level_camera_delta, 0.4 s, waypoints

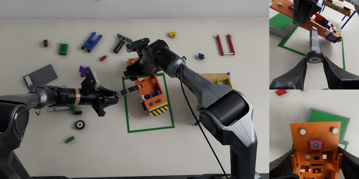R 30 760 410, -14 96 23, 92 4 40, 80. L -80 777 313, 82 53 19, 39 -28 -88, 35. Camera 850, 0 91 41, 100 0 0

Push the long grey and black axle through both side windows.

R501500502500500500459 L500496503501499499465
